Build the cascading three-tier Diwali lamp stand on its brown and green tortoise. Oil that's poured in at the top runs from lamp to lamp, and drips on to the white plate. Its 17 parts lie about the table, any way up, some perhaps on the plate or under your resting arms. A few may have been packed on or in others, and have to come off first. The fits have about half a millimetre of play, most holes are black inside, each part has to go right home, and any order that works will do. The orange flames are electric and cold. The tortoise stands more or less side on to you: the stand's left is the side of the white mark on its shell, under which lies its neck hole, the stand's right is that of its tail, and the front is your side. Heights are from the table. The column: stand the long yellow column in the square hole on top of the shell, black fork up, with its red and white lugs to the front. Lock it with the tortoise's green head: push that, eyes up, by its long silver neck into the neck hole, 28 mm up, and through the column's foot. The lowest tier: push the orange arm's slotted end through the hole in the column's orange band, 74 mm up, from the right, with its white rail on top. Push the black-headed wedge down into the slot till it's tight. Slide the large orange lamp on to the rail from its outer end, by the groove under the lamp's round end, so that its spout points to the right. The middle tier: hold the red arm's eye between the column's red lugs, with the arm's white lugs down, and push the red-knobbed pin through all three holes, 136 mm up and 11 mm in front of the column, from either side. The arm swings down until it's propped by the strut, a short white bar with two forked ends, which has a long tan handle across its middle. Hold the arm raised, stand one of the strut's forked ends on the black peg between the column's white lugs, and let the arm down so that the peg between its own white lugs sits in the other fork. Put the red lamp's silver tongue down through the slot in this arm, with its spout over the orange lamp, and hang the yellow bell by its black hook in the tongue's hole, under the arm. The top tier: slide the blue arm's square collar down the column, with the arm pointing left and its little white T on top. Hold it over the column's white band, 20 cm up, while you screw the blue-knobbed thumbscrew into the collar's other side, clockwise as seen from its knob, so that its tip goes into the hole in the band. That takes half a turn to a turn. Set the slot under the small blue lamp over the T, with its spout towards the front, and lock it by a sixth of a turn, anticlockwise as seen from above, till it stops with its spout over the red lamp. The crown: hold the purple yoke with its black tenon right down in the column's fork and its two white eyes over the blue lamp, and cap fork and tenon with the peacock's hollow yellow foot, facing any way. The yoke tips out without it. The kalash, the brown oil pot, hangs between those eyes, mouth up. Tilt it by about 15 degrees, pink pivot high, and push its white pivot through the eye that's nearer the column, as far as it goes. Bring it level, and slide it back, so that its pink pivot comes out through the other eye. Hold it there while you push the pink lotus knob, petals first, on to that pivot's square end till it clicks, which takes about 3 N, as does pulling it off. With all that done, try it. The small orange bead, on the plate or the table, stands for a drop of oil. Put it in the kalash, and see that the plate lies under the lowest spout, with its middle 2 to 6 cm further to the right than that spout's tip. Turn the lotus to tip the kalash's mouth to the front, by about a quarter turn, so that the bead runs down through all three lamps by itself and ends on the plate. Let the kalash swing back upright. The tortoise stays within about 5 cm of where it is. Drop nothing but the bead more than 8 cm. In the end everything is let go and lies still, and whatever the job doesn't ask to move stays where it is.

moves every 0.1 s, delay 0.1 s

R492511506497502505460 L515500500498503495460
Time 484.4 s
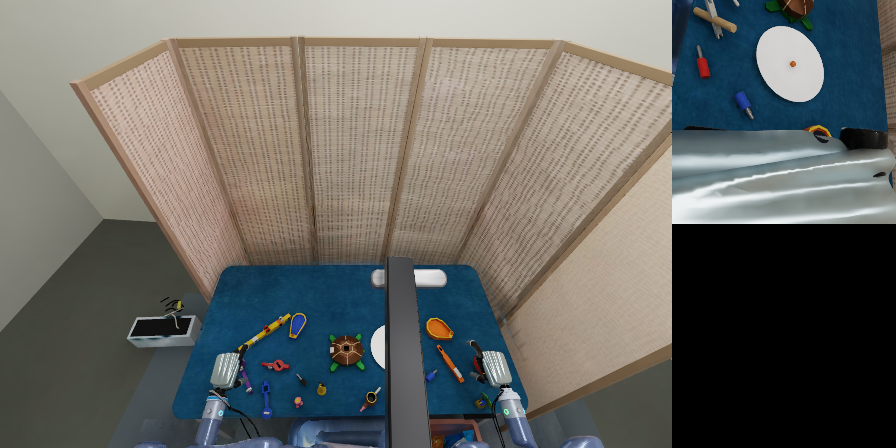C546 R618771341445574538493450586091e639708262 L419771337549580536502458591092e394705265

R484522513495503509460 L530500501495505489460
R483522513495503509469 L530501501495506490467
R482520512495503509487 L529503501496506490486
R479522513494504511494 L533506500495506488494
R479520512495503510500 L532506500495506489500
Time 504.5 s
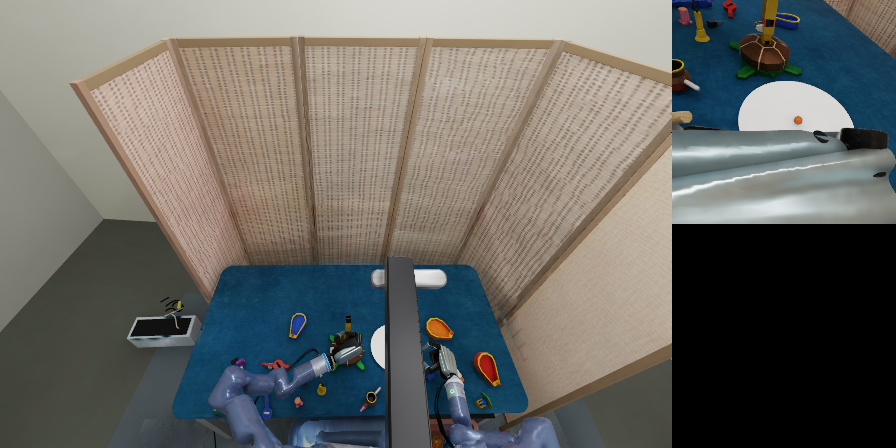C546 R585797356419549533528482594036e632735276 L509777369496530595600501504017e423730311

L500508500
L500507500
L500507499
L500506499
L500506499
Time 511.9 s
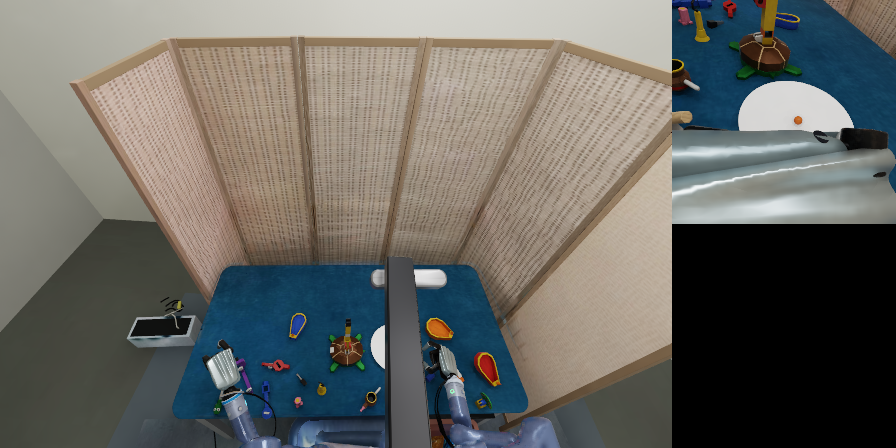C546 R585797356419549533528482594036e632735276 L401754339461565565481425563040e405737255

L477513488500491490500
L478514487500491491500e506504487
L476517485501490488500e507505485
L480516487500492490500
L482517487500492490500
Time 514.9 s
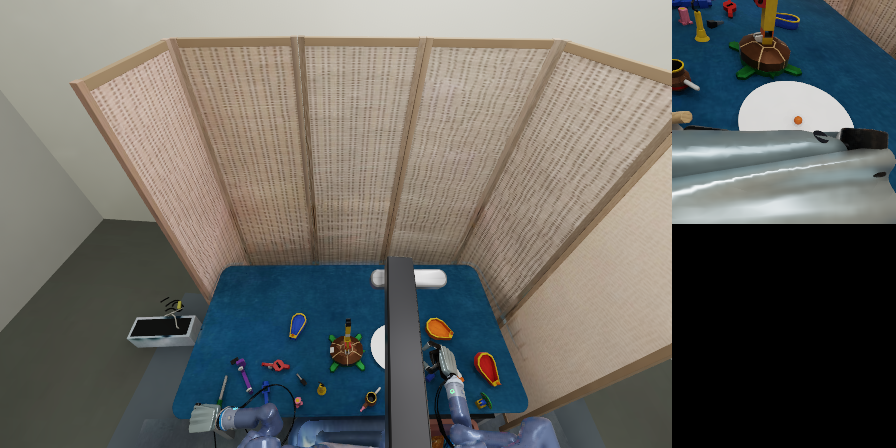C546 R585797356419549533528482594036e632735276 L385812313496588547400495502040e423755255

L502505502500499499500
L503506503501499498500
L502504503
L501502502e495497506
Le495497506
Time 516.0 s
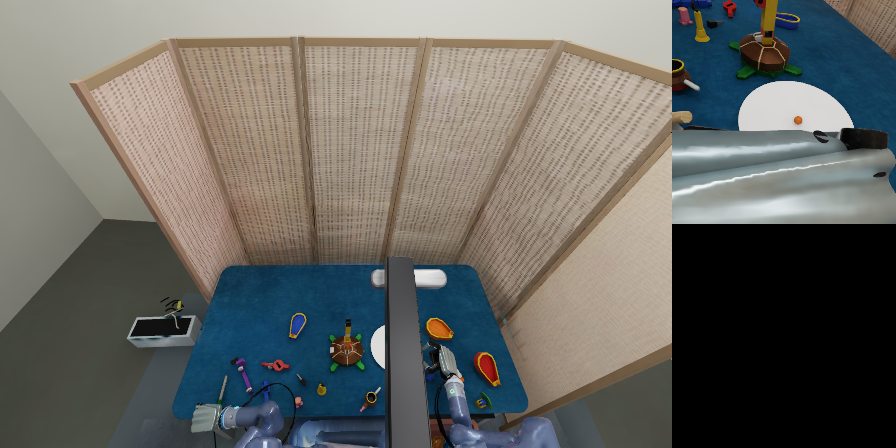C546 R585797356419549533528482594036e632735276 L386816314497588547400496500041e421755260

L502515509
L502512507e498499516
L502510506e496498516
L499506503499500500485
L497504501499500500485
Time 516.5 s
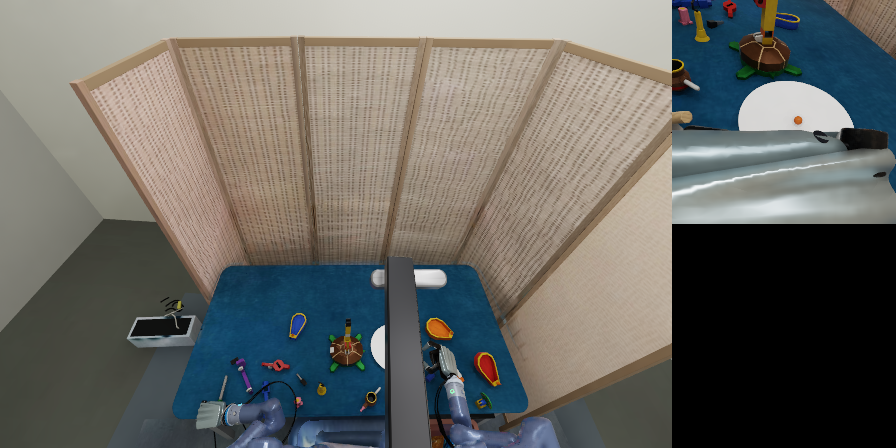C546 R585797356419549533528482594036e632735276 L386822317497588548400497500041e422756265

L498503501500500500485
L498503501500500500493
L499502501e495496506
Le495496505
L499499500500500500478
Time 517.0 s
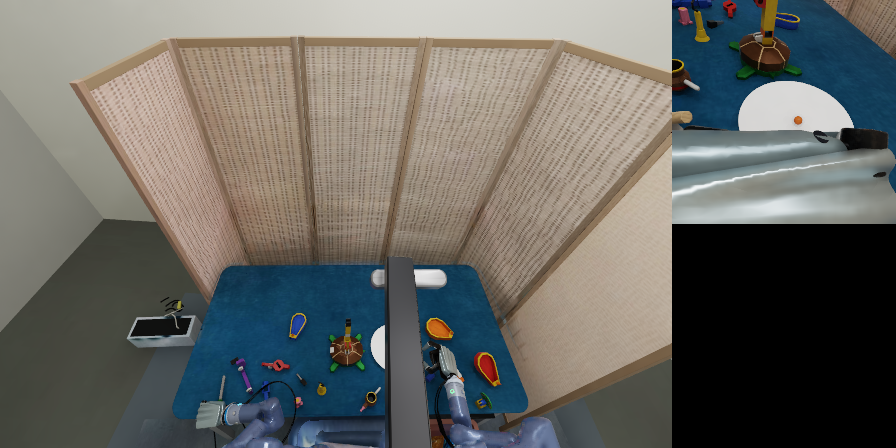C546 R585797356419549533528482594036e632735276 L386823317497588547400497500025e422755267

L499499500500500500478
L500499500500500500480
L500500500500500500480
L500500500500500500480
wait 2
L500495500
L500490500
L499482500
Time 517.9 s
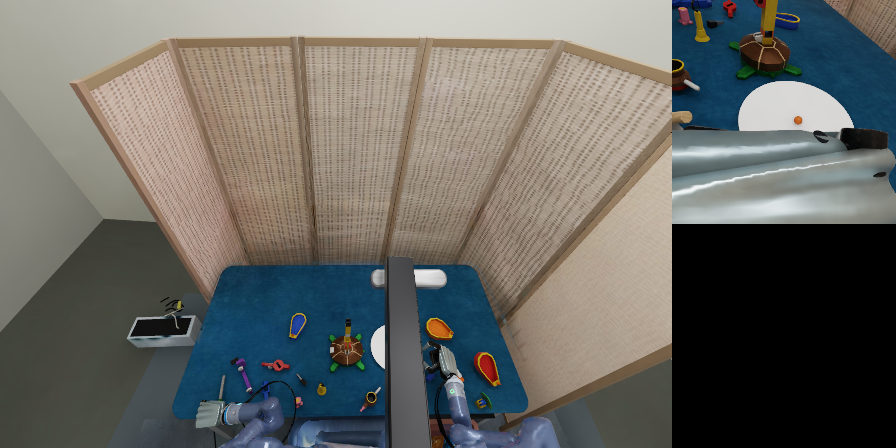C546 R585797356419549533528482594036e632735276 L386822318497588547400497500024e421755267

L499477498
L498485498
L498495498
hold
hold
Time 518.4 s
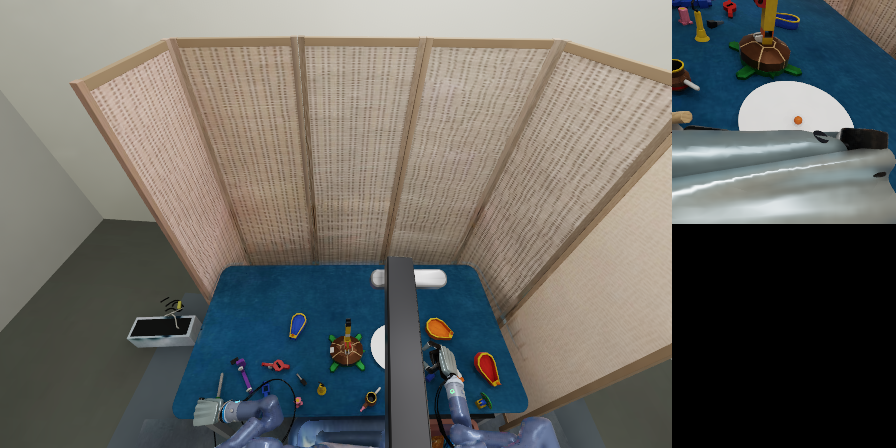C546 R585797356419549533528482594036e632735276 L386816318497588547400497500024e417752266

hold
L513484505500508500490
L527467511500516500490
L531463516500519500490
L530468517499518500490
L529476520500518500490e496496500
L528481521501517500490e499499498
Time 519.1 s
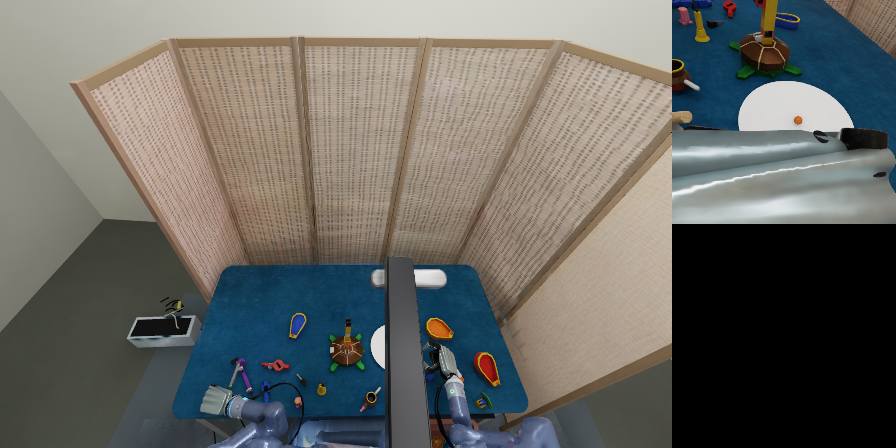C546 R585797356419549533528482594036e632735276 L399802324511589544404498528024e413748266

L520488515501512500490
L521491516500512500490
L526490521500515500490
L522492518500513500490e501501500
L522495517500513500490e501502498
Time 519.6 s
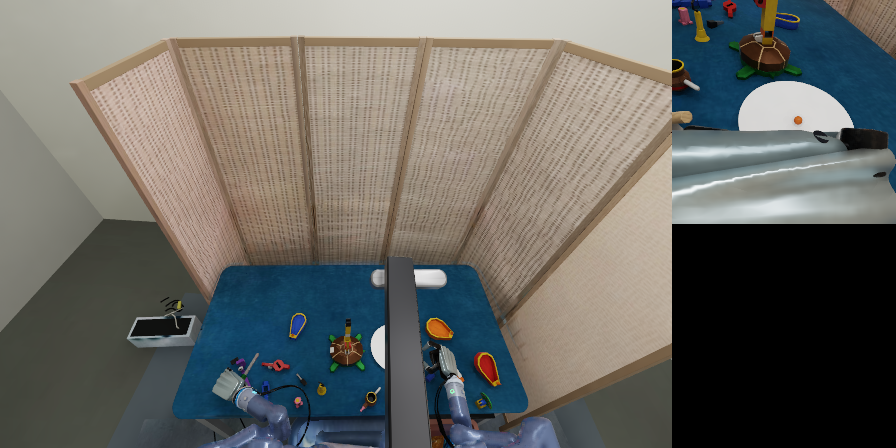C546 R585797356419549533528482594036e632735276 L410796333521589540414498550024e411746268

L526497519500514499490
L523497517500513499490
L523498517500513500490
L527500518500515500490
L524501516500513500490
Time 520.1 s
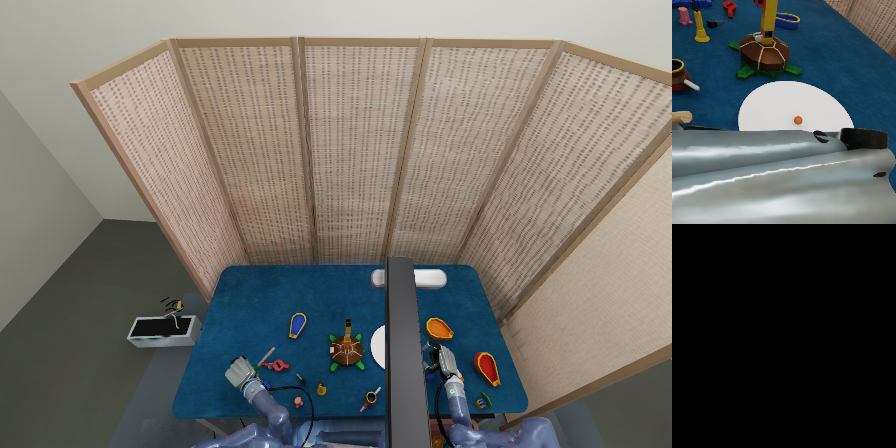C546 R585797356419549533528482594036e632735276 L420794340528589535425498566024e411745269

L523502515500513500490
L528504518499516500490
L523503514499513500490
L522505513500512500490
L526509516500515501490
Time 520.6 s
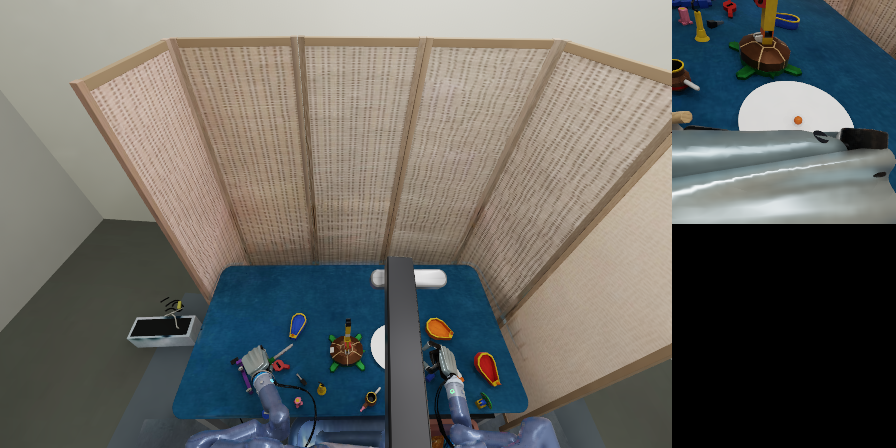C546 R585797356419549533528482594036e632735276 L433796349537589526445499583024e409743275

L523507513500513500490
L522509513500513500490
L525514515499515500490
L522511512499513500490
L519514512500512500490e501499506
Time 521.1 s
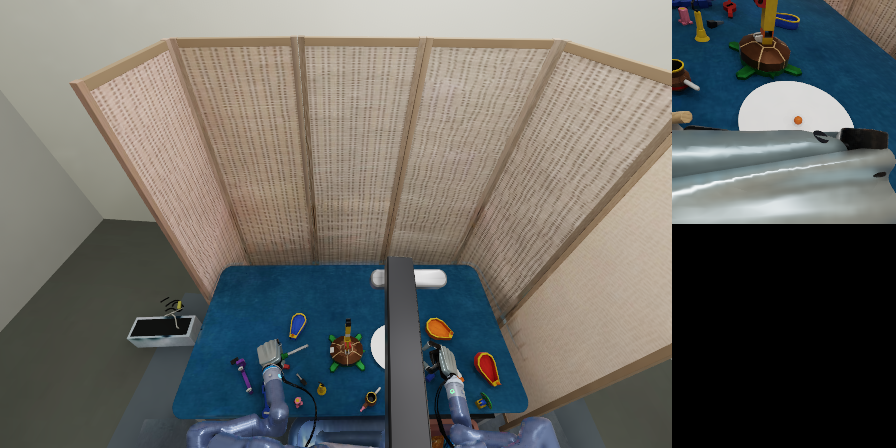C546 R585797356419549533528482594036e632735276 L445801356542590515466500594024e408740280

L520520514500514500490e502499508
L520518511500513500490
L516518511500512500490
L512519511500511500490
L512519509499510501490
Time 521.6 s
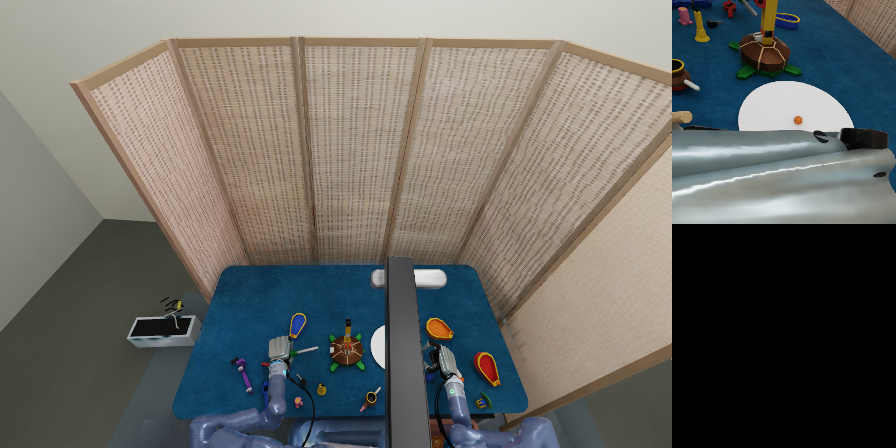C546 R585797356419549533528482594036e632735276 L452810362544589507485500599024e409739284

L511516508499508501490
L509512506500506500490
L509508504500505500490
L510506503500503500490
L510504503500502499490
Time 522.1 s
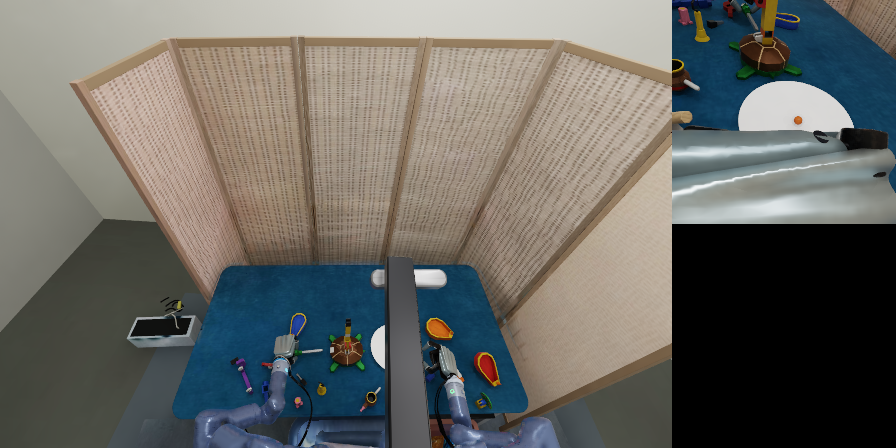C546 R585797356419549533528482594036e632735276 L456816365544590501496500600024e411740287

L508504502500502499490
L507504502
L507504502500502500490
L508504502500503500490
L505502501
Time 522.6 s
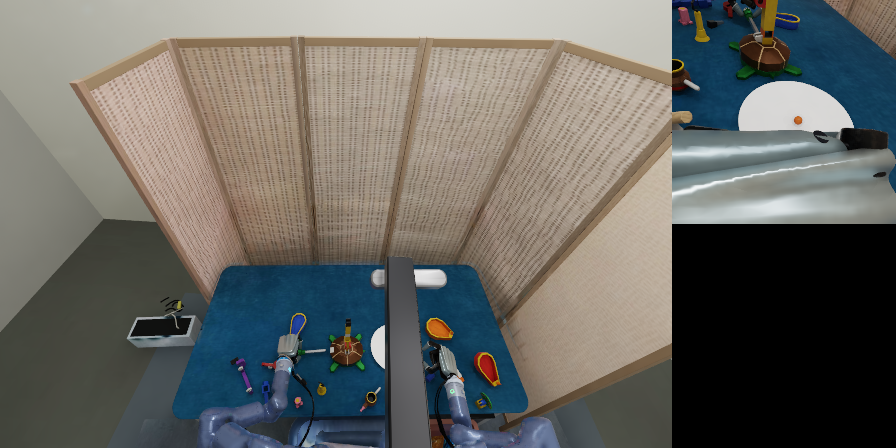C546 R585797356419549533528482594036e632735276 L459818366544590500499500600024e413742288

L504501500
L502501500
L502501500
hold
L502500500
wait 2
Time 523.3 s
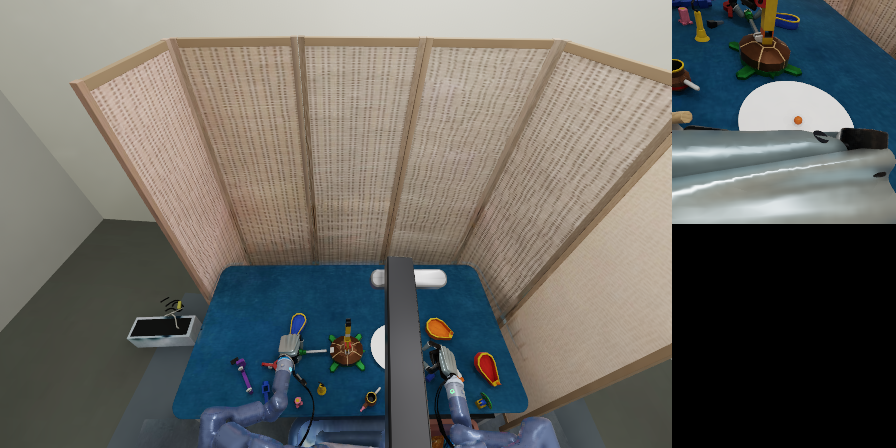C546 R585797356419549533528482594036e632735276 L460818367544590500500500600024e413742289

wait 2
L501500500
L501500500500501499490
L501500500500501498490
L500501500
L499501500501501498490
L501501500
L501501499500501499490
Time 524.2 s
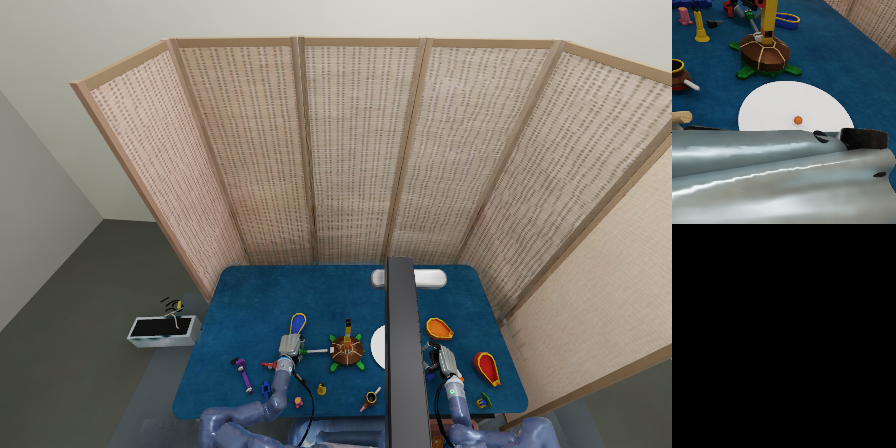C546 R585797356419549533528482594036e632735276 L461818367547588500502499600024e413742288

L501500500500501498490
L502500500500501497490
L500501500501501498490
L502500500
L504501500
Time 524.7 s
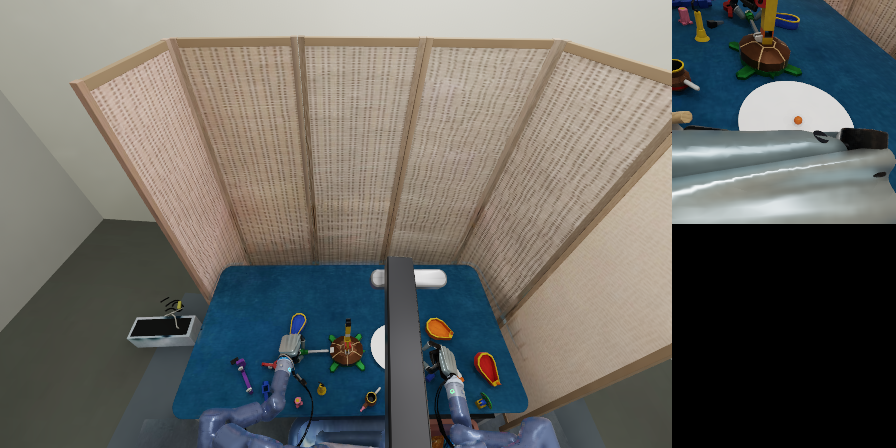C546 R585797356419549533528482594036e632735276 L462818367549587500503499600024e413742288

L506500500
L505500500
L505499501
L505499501
L507499501
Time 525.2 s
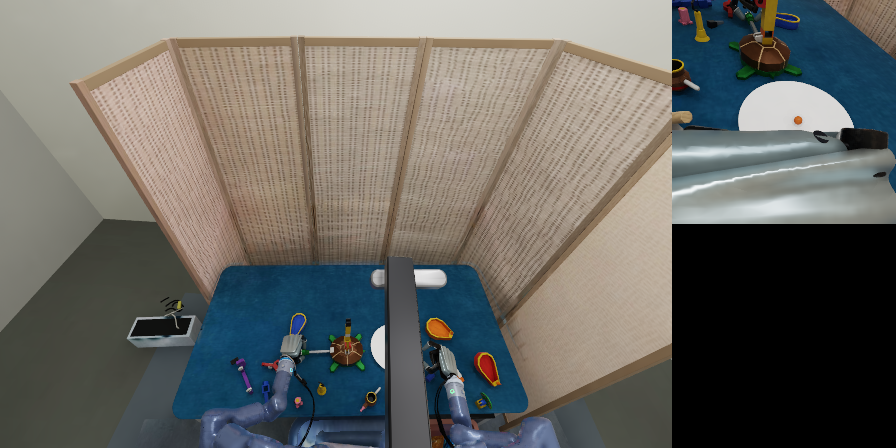C546 R585797356419549533528482594036e632735276 L463819367549587500503499600024e414743288

L508499501
L508498500
L500500500500500500490
hold
hold
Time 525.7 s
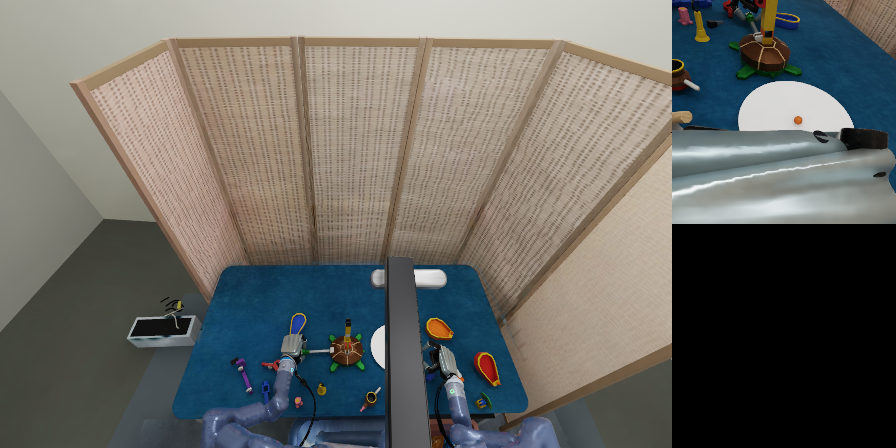C546 R585797356419549533528482594036e632735276 L463819367548588500502498600024e414743288

hold
L501499500
L501498499500501498490
L502498499
L502498499500502499490
L503499500
L503499500
L505500500
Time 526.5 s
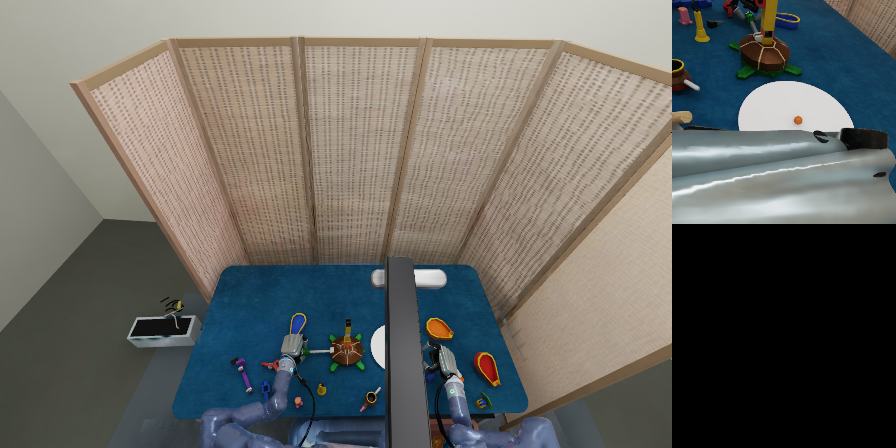C546 R585797356419549533528482594036e632735276 L464818367550587499504498600024e414743288

L507500501
L507500500
L507499500
L507499500
L509500500
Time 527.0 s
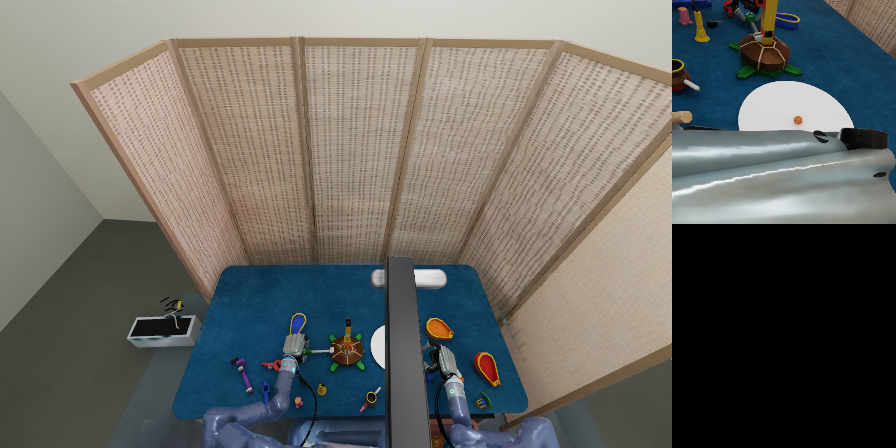C546 R585797356419549533528482594036e632735276 L466818367549587499504498600024e415744289

L509500500
L509499501
L508499500
L508499500
L509500500
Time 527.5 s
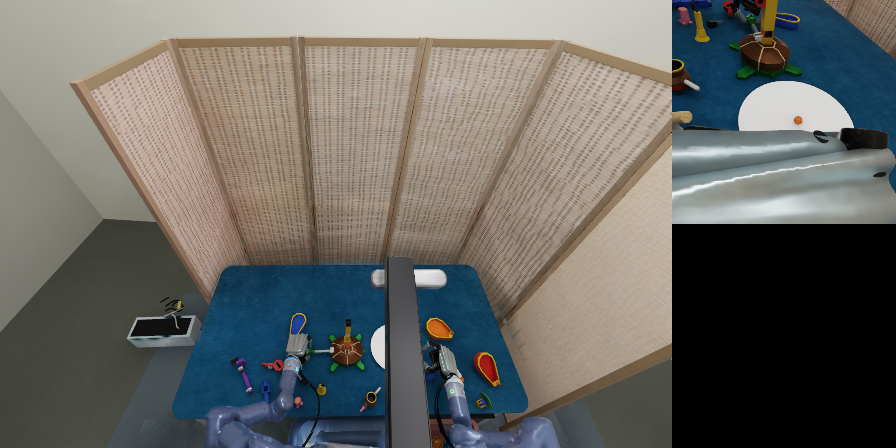C546 R585797356419549533528482594036e632735276 L469819367549587499504498600024e416745290

L510499501
L510499501
L510499500
L500500500
L500500500
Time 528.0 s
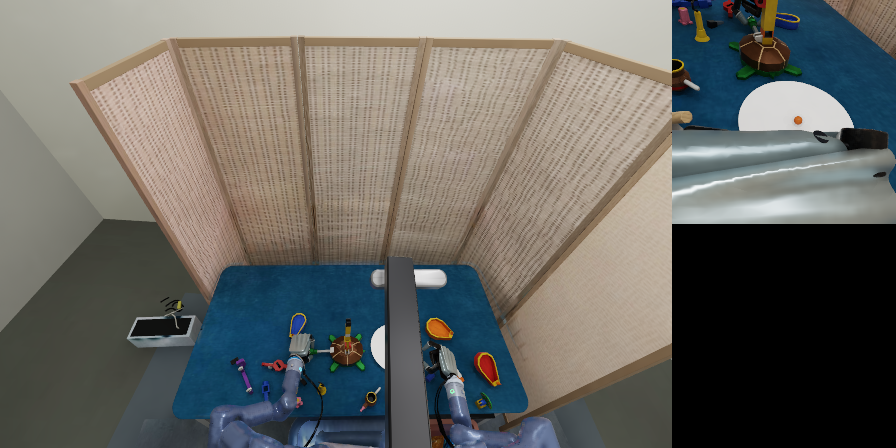C546 R585797356419549533528482594036e632735276 L472819367549587499504498600024e418746290

hold
hold
hold
L503500500500499501490
L505500500
L505500500
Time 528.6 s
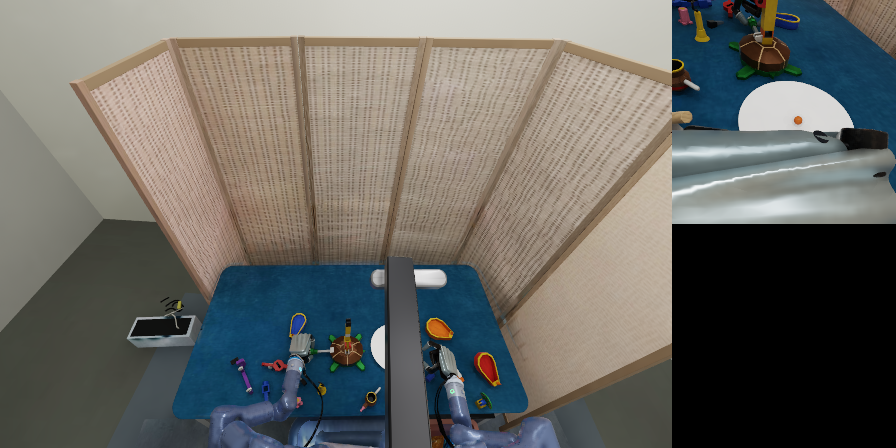C546 R585797356419549533528482594036e632735276 L472819367549587500504498600024e418746291

L505500501
L507500501
L508500501
L507500501
L507500501
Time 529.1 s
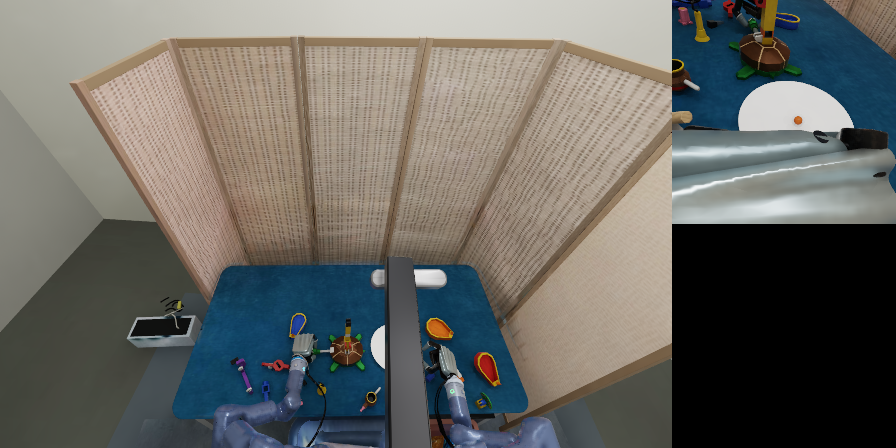C546 R585797356419549533528482594036e632735276 L475819368549587500504498600024e420747291

L507499500
L507499500
L507500501
L509500501
L508500501e505499508
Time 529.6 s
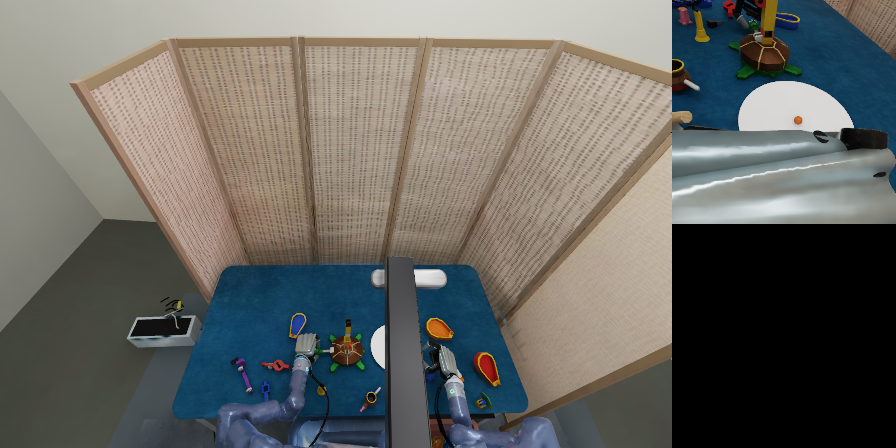C546 R585797356419549533528482594036e632735276 L478819368549587500503498600024e422748292

L507500500e505498509
L507500500
L507500501
L507500501
L507500500
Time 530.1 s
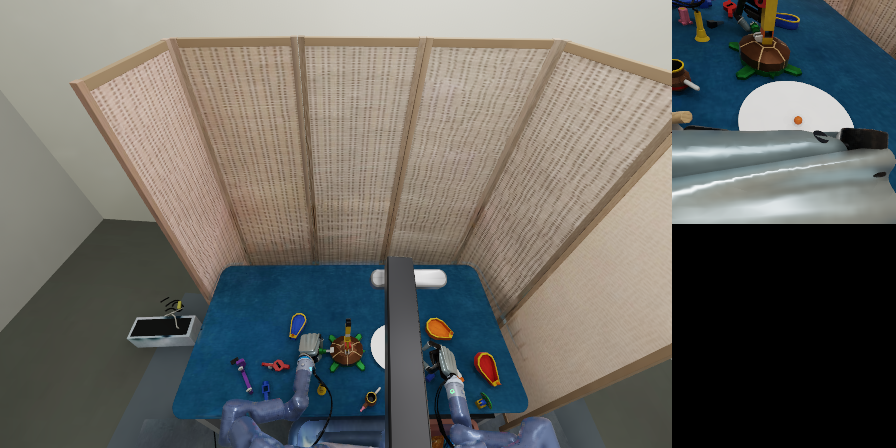C546 R585797356419549533528482594036e632735276 L482819368549587500503498600024e425749295

L507500500
L507500501
L507500501e505498508
L505500500e504497509
L503500500
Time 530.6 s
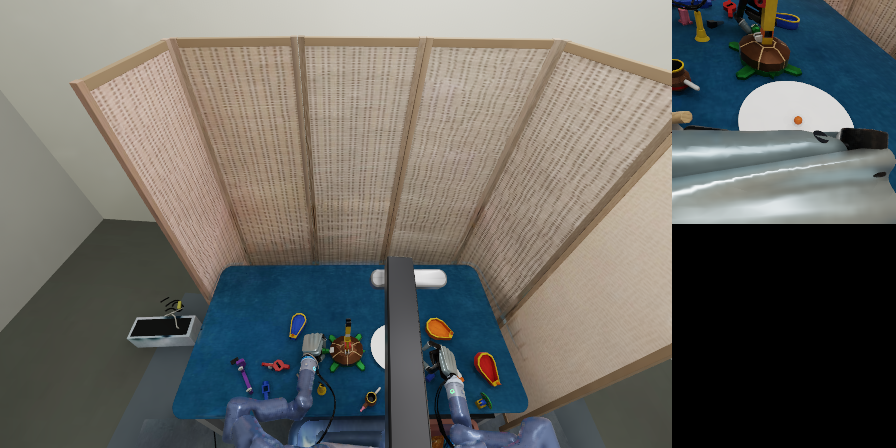C546 R585797356419549533528482594036e632735276 L485819368549587500503498600024e427749297

L503500500
L504500500
L503500500
hold
hold
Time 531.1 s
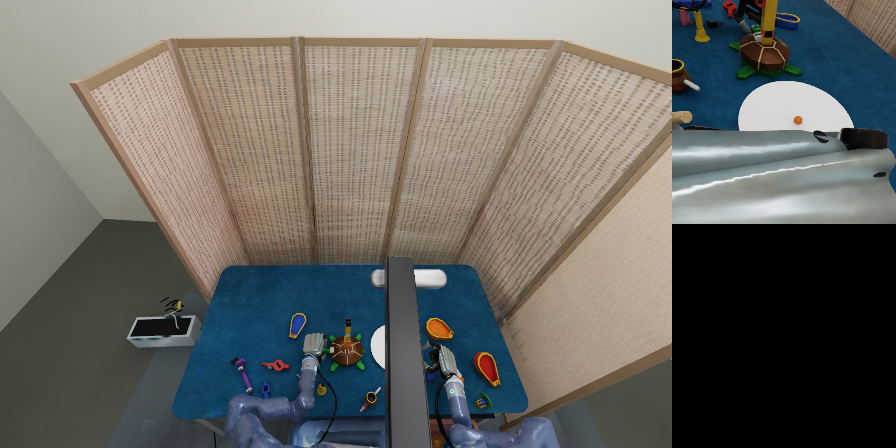C546 R585797356419549533528482594036e632735276 L486819368549587500503498600024e428749298

hold
L500500500
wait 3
R508498499496506497508 L500500500500500500515
R516495499493512494508 L499500500500500500515
R520494500492515494500 L499500500500500500513
R520496499492515494500 L499500500500500500505
R518500499491515494500 L498496500
R519501499491515494500 L498492499e497493506
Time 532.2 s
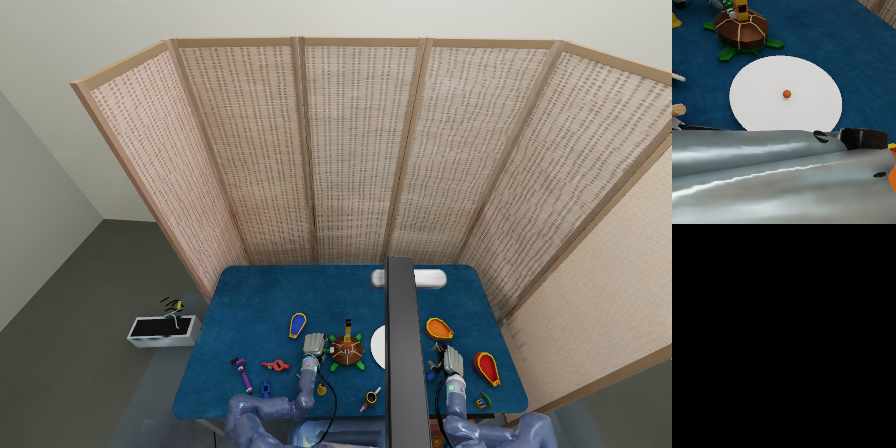C546 R593796355434563541545490589038e630735279 L486819368549587499504499600029e427748298

R518503499492515494500 L495485499e493489508
R519505498492515493500 L494481500
R518507498491515493500 L492478501
R519507499491515493500 L492475501
R518509499492514493500 L494484501
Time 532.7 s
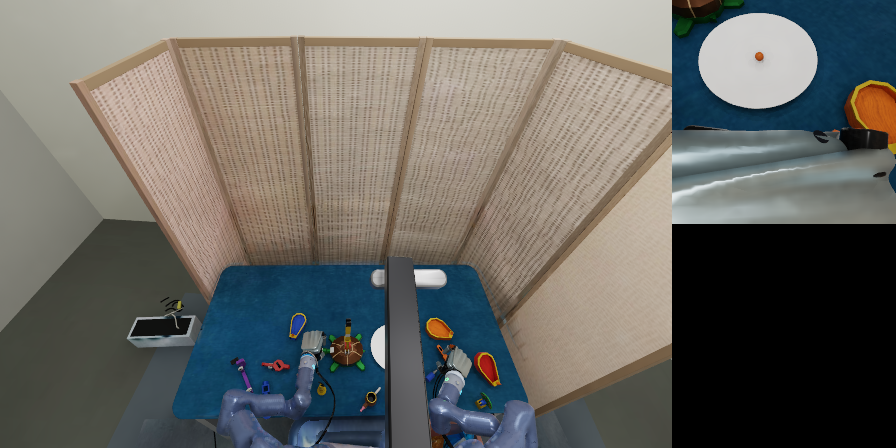C546 R603799354454577544566496575038e623741287 L484810367549587499504499600029e424744300

R518510498492514493500 L497495501
R518512498491515493500
R518513498491515493500
R515515498492513494500
R513514499493511495500
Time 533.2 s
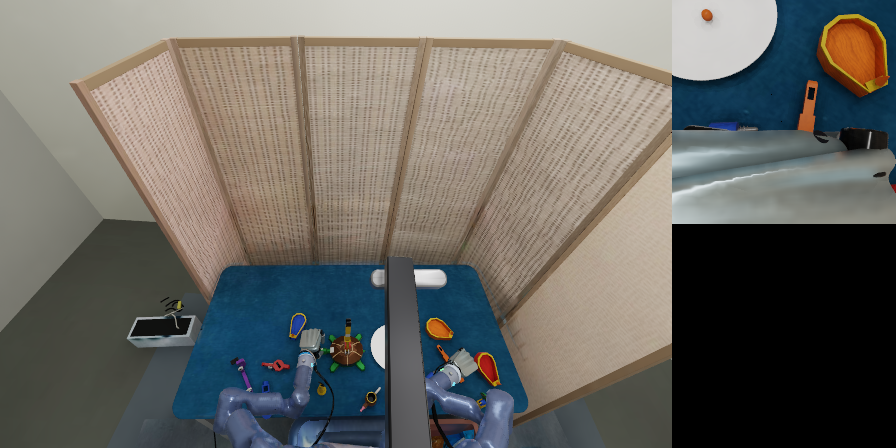C546 R613805353476588541582496557038e614746295 L483807368549587500504498600029e422742301

R510512499495509496500
R505506500497505498500e491507502
R501506500498502499500
R502507502499502499500
R502509501499502499500
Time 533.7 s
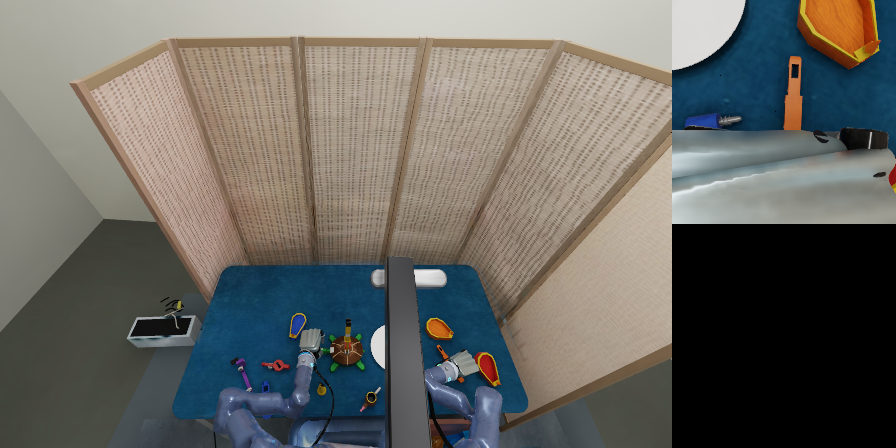C546 R617809353485592537588495548038e608749298 L483808368549587500503498600029e422742301

R501507502499502499500
R500507502
R500506502499501500500
R501506502499502500500
R500505502
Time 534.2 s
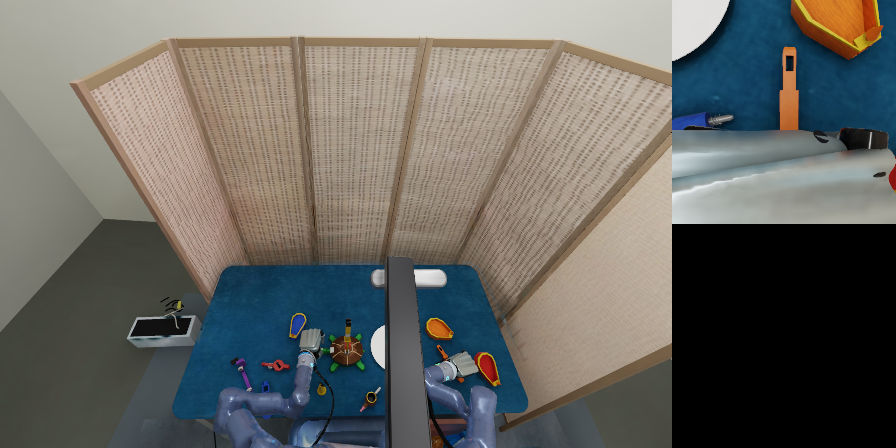C546 R618813353488593535589494545038e605750299 L483808368549587500503498600029e422742301

R499503501
hold
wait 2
R498507503
R498513505
R496516507
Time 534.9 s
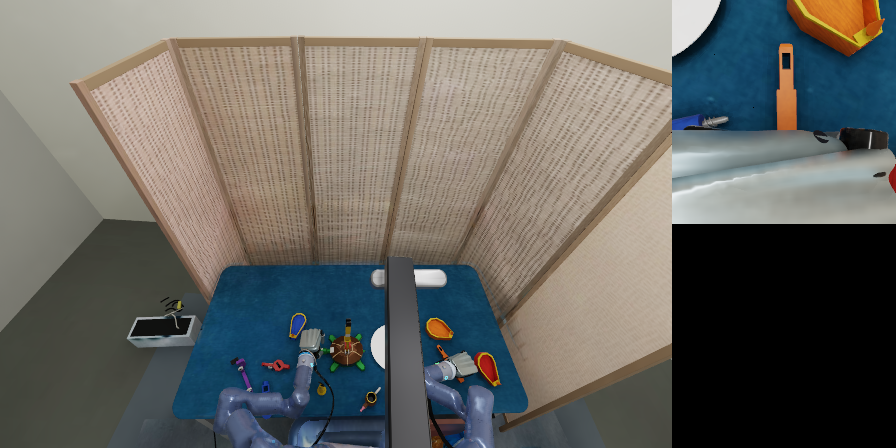C546 R618815354489593535590494543038e603751299 L483808368549587500503499600029e422742301

R497515507
R497512506
R498510504
R500507503500499499486
R501505503500499500486e497496505
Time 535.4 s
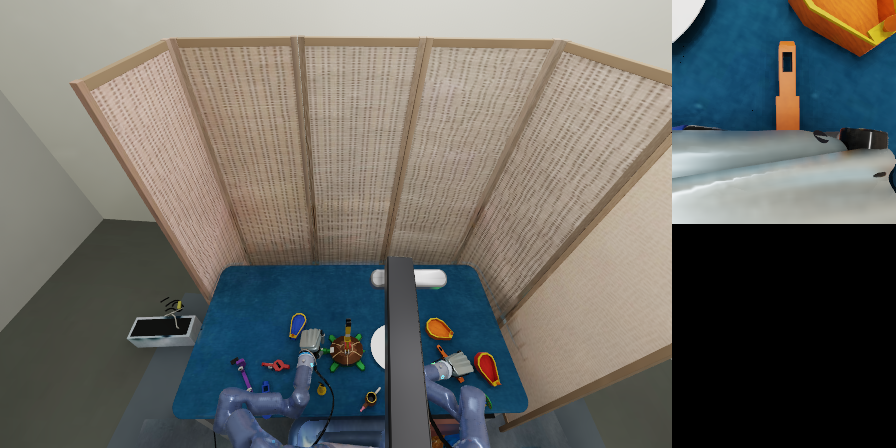C546 R618822357489593535590495544037e598753300 L483808368549587500503499600030e422742301

R502503502500500500486e499495506
R503502501499500500493
hold
hold
R500500500500500499481
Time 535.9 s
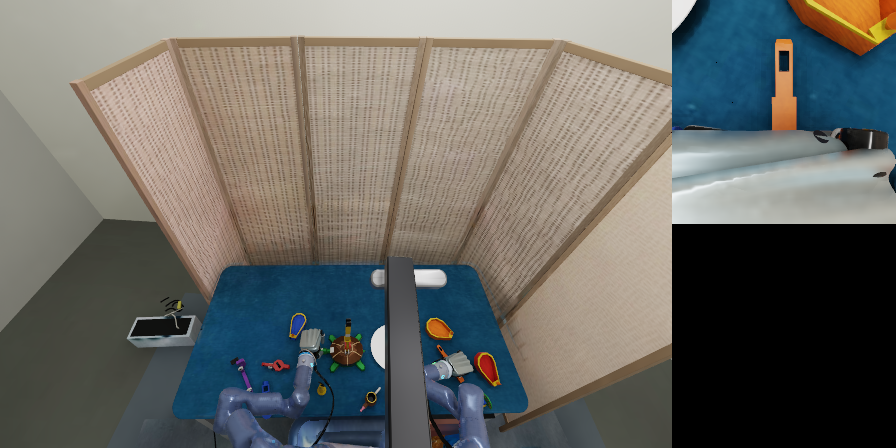C546 R618823357488593535590495544021e598752301 L483808368549587500503499600030e422742301

R500500500500500499481
R499500500500500500486
R500500500500500500486
R500500500500500500486
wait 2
R500495500
R500490500
